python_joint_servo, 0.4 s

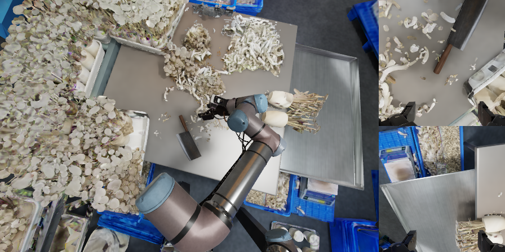R joints 45 -128 110 -94 -70 -41, 370 -358 428, 49 -1 -87, 0 100 -1, 87. L joints 69 -70 87 -78 -55 -94, 573 398 207, -16 68 -71, -86 26 44, 87. Camera 334 371 1026, 16 8 -98, 38 -92 -1
right.servo_j([0.788, -2.229, 1.912, -1.633, -1.226, -0.711])
right.gripper.move(0.087)
left.servo_j([1.213, -1.216, 1.517, -1.366, -0.957, -1.635])
left.gripper.move(0.087)

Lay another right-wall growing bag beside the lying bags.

left.servo_j([1.335, -1.408, 1.817, -1.323, -0.868, -2.014])
left.gripper.move(0.088)
